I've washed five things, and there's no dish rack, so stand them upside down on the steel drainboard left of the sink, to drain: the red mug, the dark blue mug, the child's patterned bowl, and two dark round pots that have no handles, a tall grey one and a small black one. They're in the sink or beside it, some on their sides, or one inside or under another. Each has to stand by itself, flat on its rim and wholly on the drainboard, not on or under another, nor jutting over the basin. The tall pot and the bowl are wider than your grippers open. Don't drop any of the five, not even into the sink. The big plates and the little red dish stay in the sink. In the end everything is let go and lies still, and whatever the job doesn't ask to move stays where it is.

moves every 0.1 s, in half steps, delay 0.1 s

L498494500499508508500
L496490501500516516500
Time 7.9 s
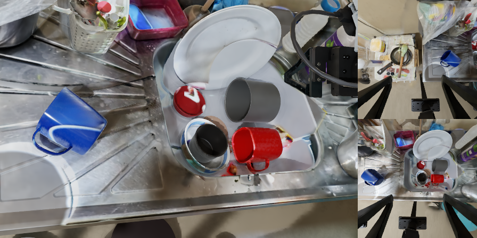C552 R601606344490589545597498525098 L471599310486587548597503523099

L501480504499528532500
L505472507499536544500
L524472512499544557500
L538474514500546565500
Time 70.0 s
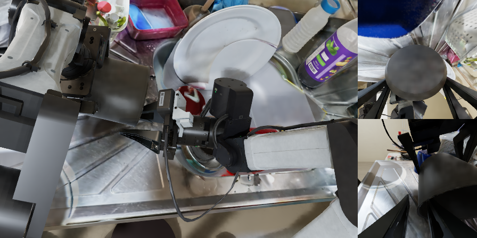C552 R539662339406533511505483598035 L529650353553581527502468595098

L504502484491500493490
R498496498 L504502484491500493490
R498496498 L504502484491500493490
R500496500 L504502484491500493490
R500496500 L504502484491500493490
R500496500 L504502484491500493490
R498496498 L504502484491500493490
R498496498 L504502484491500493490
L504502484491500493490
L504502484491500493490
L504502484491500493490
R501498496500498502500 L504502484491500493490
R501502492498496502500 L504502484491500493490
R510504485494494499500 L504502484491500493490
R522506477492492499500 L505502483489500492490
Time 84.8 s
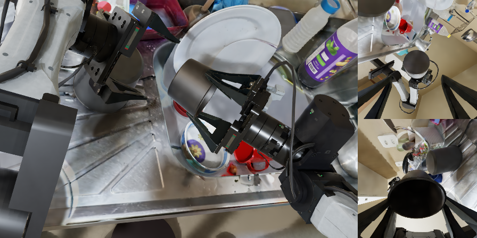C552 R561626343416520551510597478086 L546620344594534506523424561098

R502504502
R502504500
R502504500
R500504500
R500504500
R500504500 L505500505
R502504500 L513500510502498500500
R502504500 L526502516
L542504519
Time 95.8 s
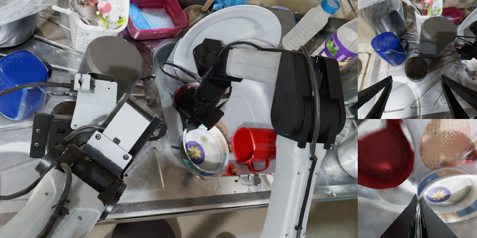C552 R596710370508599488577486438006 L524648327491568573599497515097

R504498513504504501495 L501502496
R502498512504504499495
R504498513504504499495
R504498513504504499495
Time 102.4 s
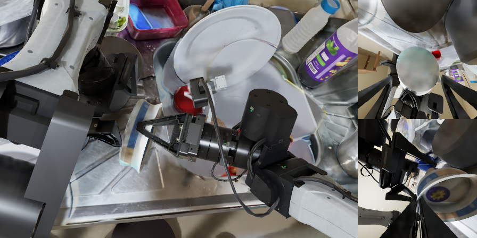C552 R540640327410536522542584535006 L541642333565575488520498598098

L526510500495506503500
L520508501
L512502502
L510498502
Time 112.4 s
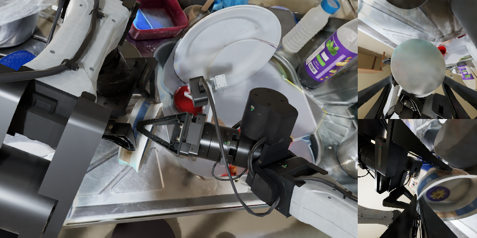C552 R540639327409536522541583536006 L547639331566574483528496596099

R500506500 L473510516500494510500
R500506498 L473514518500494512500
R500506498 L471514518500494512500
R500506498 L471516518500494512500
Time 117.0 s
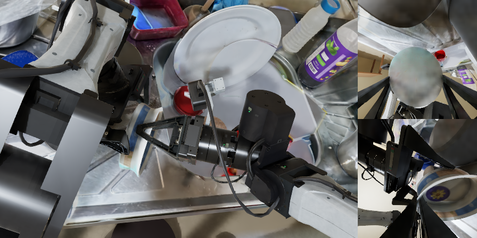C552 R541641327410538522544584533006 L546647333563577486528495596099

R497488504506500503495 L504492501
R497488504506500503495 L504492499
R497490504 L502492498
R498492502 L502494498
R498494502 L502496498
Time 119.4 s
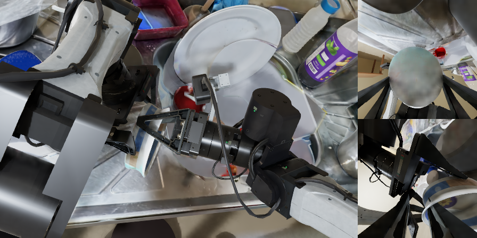C552 R540637328409534524540583539035 L549645332564575486530492595098

R555544470469508477500 L485504504
R580552468461518468500 L484506501
R603556477454534456500 L479504503501500508490
R613562487447546447500 L473502504504502511490
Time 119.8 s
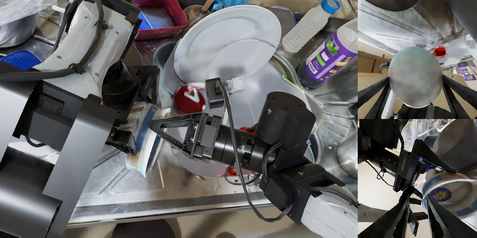C552 R546635327411536527544582536036 L549645332565575486529492595098

R621570505444558441540 L466494513517508519490
R630580512443564437540 L460486520532512529490
R642596526441568434540 L467472527553522539490
R653606534440570432523 L477458533568530545490
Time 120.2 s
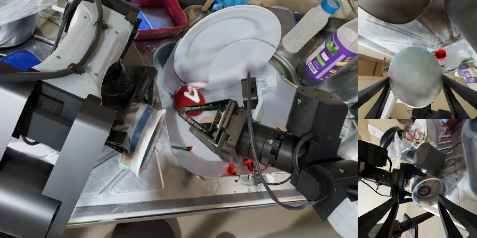C552 R561634334427553544564576514080 L546646333559580488532490594098

R661620543437572434514 L489454533582538547490
R665624544435572433500 L499458534587542550490
R668630540435572435500 L497472534589540552490
R666626538435572437500 L494484536589538554490
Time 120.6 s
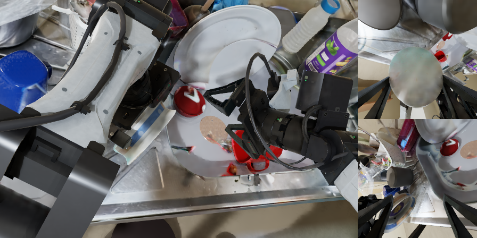C552 R582645348460575553578558478097 L548639331543590507552469580098

R665628530435576439500 L494492540591536555490
R663628521432578441500 L497488546595536553490
R657628508430578441500 L500482553597534552490
R652624499430580441500 L503476557602534548490
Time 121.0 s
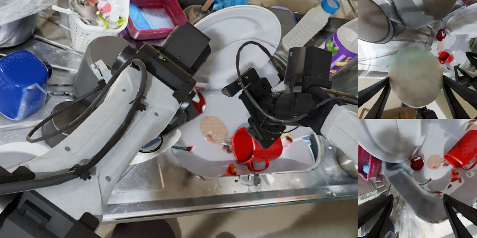C552 R602661362495590544575533442097 L551642326527592530575461553098

R641620479427580438500 L507472558604532547490
R632614460425580438500 L510470556606532545490
R614602447424574440500 L511464556609530543490
R599592436424568442500 L514458555609528539490
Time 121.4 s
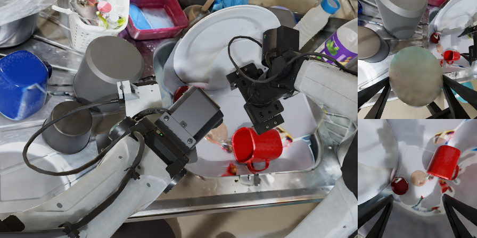C552 R619677375525594524553507416097 L553648324519581556592466519098

R578576427431552451500 L513460549606524535490
R563564421436540458500 L510462542601522530490
R549542408440524466500 L504474537587516524490
R540530411446514471500 L499488532572512519490
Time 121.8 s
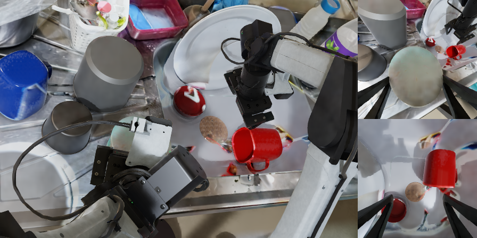C552 R626688380540591505531492405097 L553657321520561577598483488098

R537522405447508476500 L496506528552504516490
R535518404449506478500 L492514523537498512490
R533520404448504480500 L496500524529494507490
R533522402448504480500 L493500521523492506490
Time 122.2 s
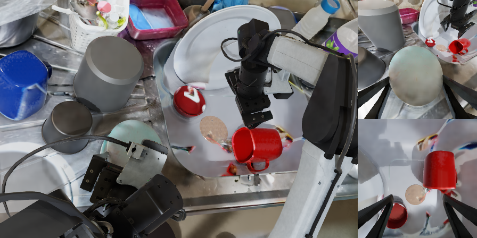C552 R628688380543590502527490404097 L553665320522551583597495478098

R533522404448502480500 L491496519517492505490
R533522404448502480500 L487496516516490504490
R529518407450502482500 L487494516514490504490
R521504416457502487500 L487494516511490506490
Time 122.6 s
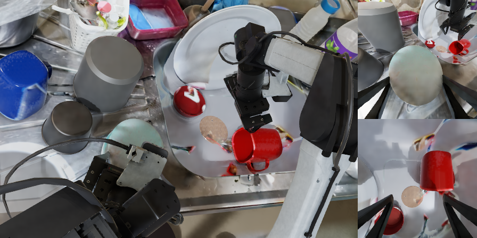C552 R629691377546589497525484405097 L553667321522548585597495477097

R515492431465500491500 L488492514511490506490
R509486443471500493500 L488492514511490506490
R506490450474500496500 L488492514511490506490
R502492458478500499500 L488492514511490506490
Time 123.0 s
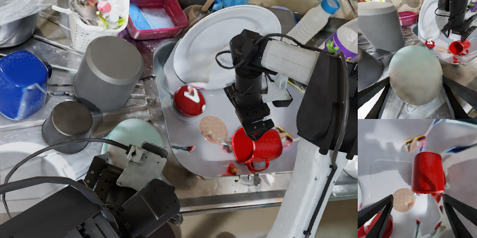C552 R632691373550586490524475406097 L553667321522547585597496477097

R500496464482500501500 L488492514512492504490
R498498471486500502500 L490490513510494504490
R499500482491500503500 L495490509506496501490
R498500490 L495492505
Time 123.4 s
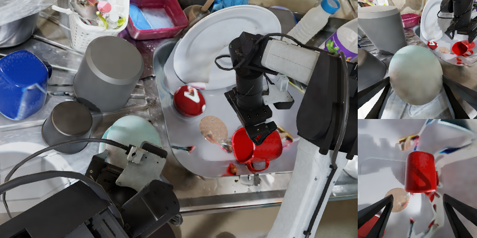C552 R632691368551585484524468408097 L552667322519545587598499480097

R499502494 L499494504
R498502498 L502494502
L502496500
hold
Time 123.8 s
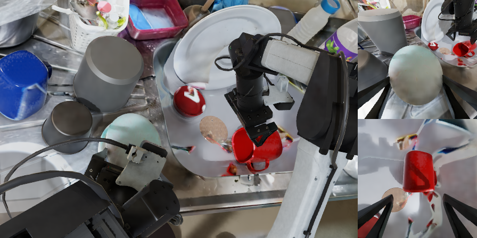C552 R632690368551584483524467409097 L552666323518544588598500480097

hold
hold
hold
hold
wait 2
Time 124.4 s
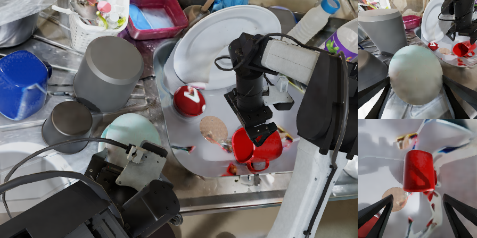C552 R632691368550585483524467409097 L552666323518544588598500480097

hold
R504506503 L502498500
R509512509504498499500 L502500500502500498490
R517528509 L502502500
R524542512506498499500 L502506500
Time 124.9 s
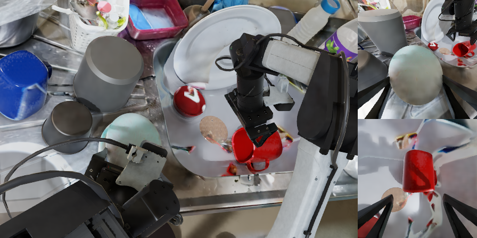C552 R632691367550585482524467409097 L552666323518544588598499480097

R533554509507498497500 L498510500
R536564506 L498514500
R534566501503498496500 L496516499497500504514
R532562501503498496500 L496516499
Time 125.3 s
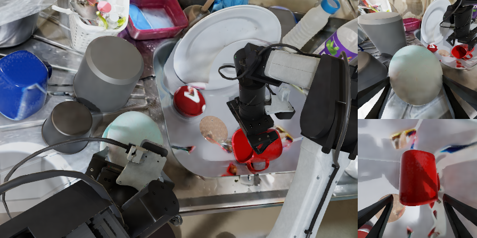C552 R637698366549585482523468408097 L552665323519542589598498480097

R528550504503498496500 L496516497
R522542501501498496500 L496518497495498503500
R516530504 L489522490493498507500
R510522504 L486520486493496507500
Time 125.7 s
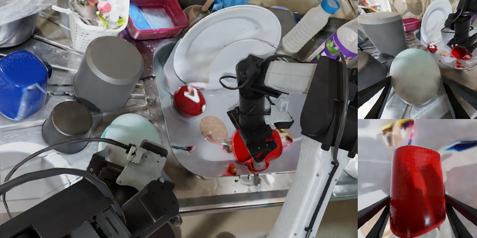C552 R640704364549585481522467408097 L552666323519542589598498480098

R508516503 L477516468490494511500
R505512505 L469514453488494514500
R505512505 L469490441490494513500
R505510505 L471462441495494507500
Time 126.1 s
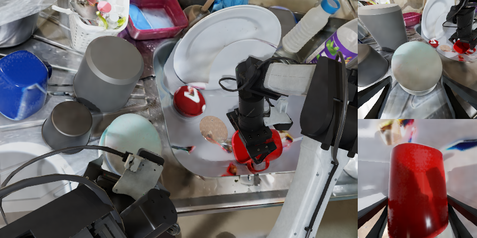C552 R640705364549585481523467408097 L550668319517546587598502480098

R505510505501498496460 L481446455500496500500
R506510503501498496460 L483448463500496498500
R506508503499498496460 L484470475498496500500
R506508503501498496460 L486486484498496502500
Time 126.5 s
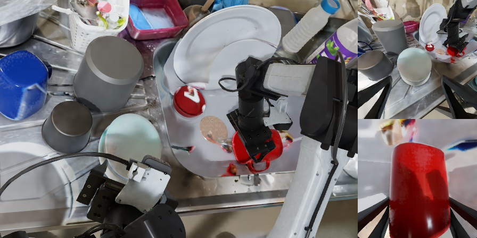C552 R641705364549585482523467408091 L551657312520542588598498478098

R504506503501500496460 L485500490497494504500
R502508502 L487502492497494504500
R502508502 L489502494497496504500
R502508502 L489500494497496504500
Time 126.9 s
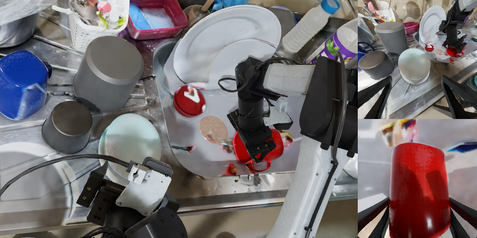C552 R641705364550585482523467409091 L550656311520542589598499479098

R500508502 L488500496
R500508502 L488500496
R500508502 L490498496
R500508502 L494496497
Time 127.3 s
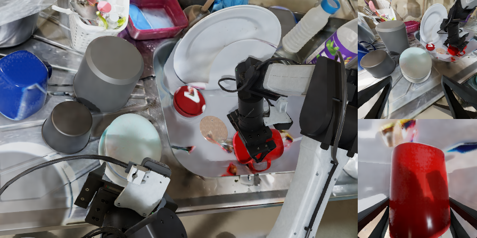C552 R641705364550585482523466409091 L550657311518543588598500480098

R500506502
R500508502
R500508502
R500508502
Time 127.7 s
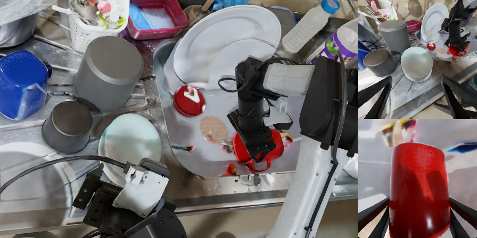C552 R641705364550585482523466409091 L549657311517544588598500481098

R500506502
R500506502 L504498501
R500508502 L502498502
R500508502
R500508502
R500508502
R500508502
R500508502
R500508502
R500508502 L504498501
R500508502 L504498501
R500508502
R500508502
R499502504500498500490 L500510484490508502500
R499496504 L501520468479518507500
R496476514504484503490 L501506439467530505500
R492456523507474505490 L501490417459536502500
R478424527515456506490 L512456397454546495500
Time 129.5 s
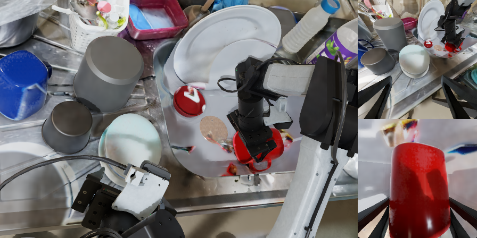C552 R641705365551584483526466410091 L549655307524548584596498474098

R463392531523442510490 L524434384451552488500
R439356529530430513490 L535414382444560485500
R415336537538422514490 L535408382438566484500
R393336524540420514490 L523412415435566486500
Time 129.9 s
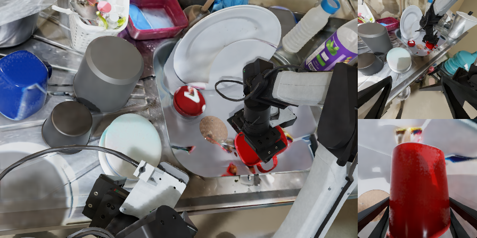C552 R638695361550587497549469419091 L554635294550553568586479453098

R382348506537420512490 L511414445433562486500
R377360485533422511490 L497434493433554488500
R375366472533424511490 L499450520431552485500
R372372462535428509490 L496478554424546484500
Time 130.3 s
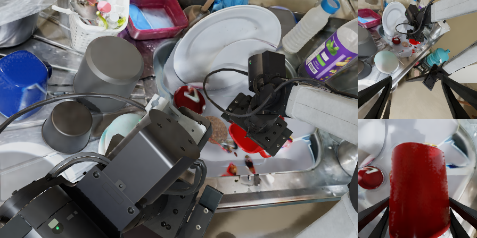C552 R621675358542587526578480441091 L552614297567559545573457447098

R374376452535430509490 L492484568422538478500
R374386438535430507490 L496486576425532474500
R380392427533432507490 L500484577430524469500
R381400417536430506490 L508492556441520473500
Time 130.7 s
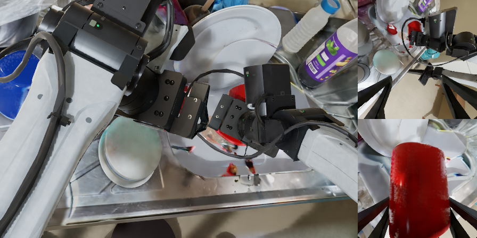C552 R601658350526581553595488471091 L549612321573566519567437460098

R384402415540428506490 L509502536451514476500
R386406415543424507490 L510502504464512482500
R387408420547422507490 L510496489474510484500
R401416434547424511490 L507494481480508487500
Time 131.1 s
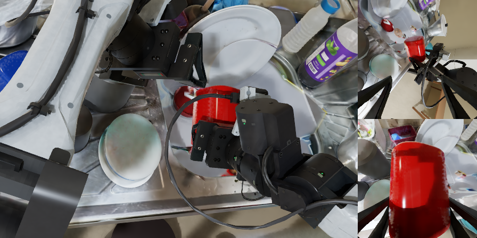C552 R580646336497570571599492512091 L549612333578563506561427469098

R411422448548426514490 L505496479484506487500
R438430472542444517490 L503498480483506489500
R446434485535454522490 L503500482483506489500
R457440493527468522490 L503500482483506489500
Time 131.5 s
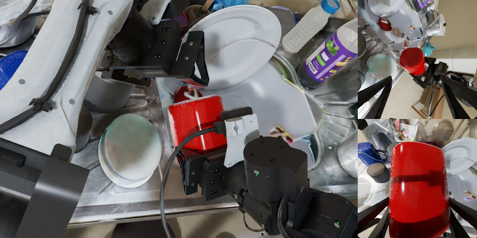C552 R570642328475560576590485541091 L550612332578562504560426469098

R466444497521478523490 L502500484485506490500
R470444499518486525490 L502502484487504492500
R474444500516488525490 L504500486489504494500
R474444500514490526490 L504498490492502497500
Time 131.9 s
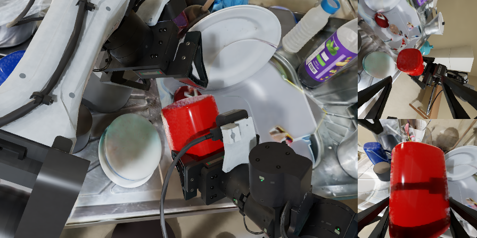C552 R568642327470558576586483547091 L550612331580560500557423471098

R476444500514490526490 L501498496
R476444500514492526490
R476444500514492526490
R478450501513492522490
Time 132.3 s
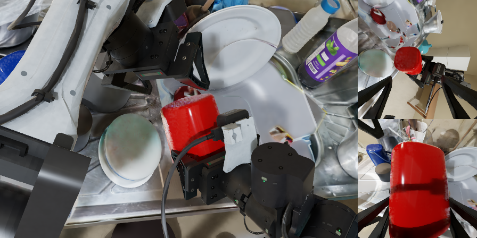C552 R567640327467555576586485548091 L550612330581558498556421473098

R482464501510494516490
R488476502507496509490
R492486501503498505490
R496490499
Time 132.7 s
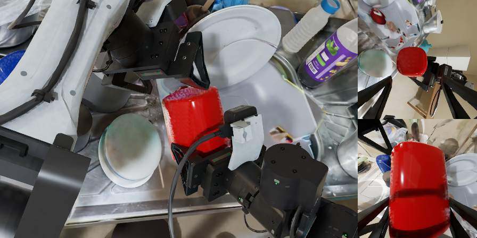C552 R565636327461550578586489550091 L550611330581558498556421473098

R500494500
R502494500
R500494500
R500494500
R500496500
R502496500
R502496500
R502496500
R500496500
hold
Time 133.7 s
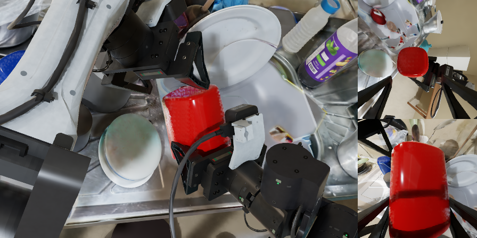C552 R564635327461549578586490550091 L550611330581558498556421473098

hold
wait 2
R502504500
R502504500 L502504510506494503500
R502504500 L503506521509488505500
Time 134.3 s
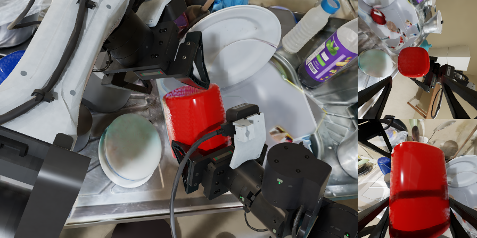C552 R564634327460548578586490550091 L550612330581559498556422473098

L513512520511486506500
L524516514512486504500
L536514504510490502500
L550506494512494500500
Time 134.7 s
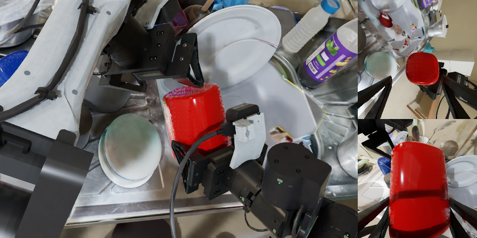C552 R564634327460548578586490550091 L551617334579562503560424477098

L552502490512498498500
L551506488510500498500
R498496502 L543508484506500499500
R498494502 L533508485504500499500
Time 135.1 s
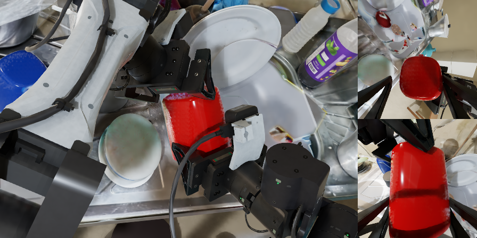C552 R565635327461550578586489550091 L558621333578562504561424476098

R498494502 L518498489
R498494502 L512494490
R498494502 L508492489
R498494502 L506490489
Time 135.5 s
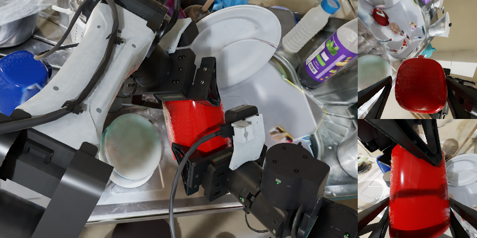C552 R565635327461550578586489550091 L561623333579562503560424476098

R498494502 L504490488
R498494502 L504488488
R500496502 L504488488504500501460
R499496504 L504488488504500501460
